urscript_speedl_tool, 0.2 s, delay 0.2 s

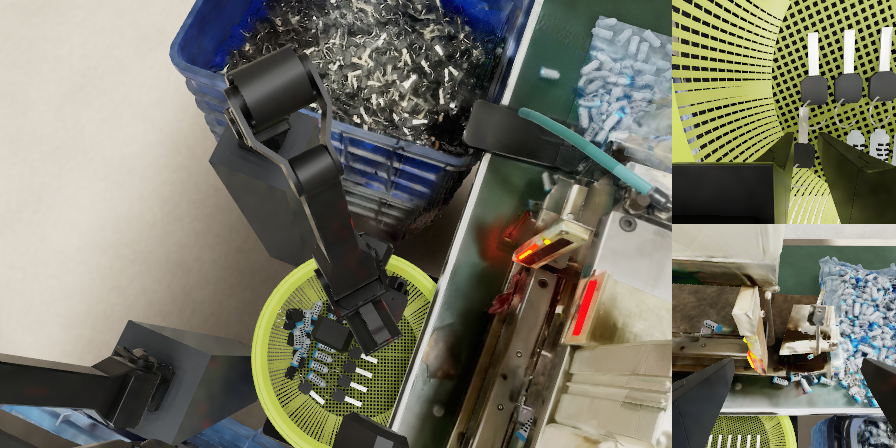R 50 480 -159, 72 63 -29, -37 0 -93, 86. L 34 852 99, 11 99 -3, -43 2 -90, 17. Camera 767, 0 97 26, 100 0 0

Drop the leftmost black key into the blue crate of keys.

speedl(in_tool([0.000, 0.000, 0.000, 0.00, 0.00, 0.00]), a=5) # right
rq_move(0) # right
speedl(in_tool([0.004, 0.001, 0.018, 0.00, -0.10, -0.02]), a=5) # left
rq_move(204) # left
